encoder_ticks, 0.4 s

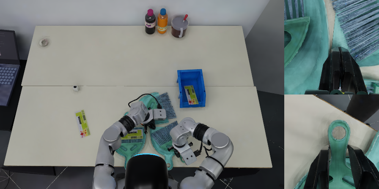R joints -80 -53 90 0 -17 -67 69, 176 -146 30, -26 -15 -95, -49 87 0, 23. L joints -81 14 -72 46 -28 43 -66, 302 -26 15, -20 -39 -90, -97 -7 25, 0. Camera -30 0 1117, 41 3 -91, 2 -100 -2
1142,1441,3068,2053,1851,1283,2831,23,1122,2203,1226,2572,1729,2539,1302,0

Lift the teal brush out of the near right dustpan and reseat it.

1117,1427,3078,2039,1881,1281,2842,0,1131,2198,1220,2569,1733,2545,1313,0
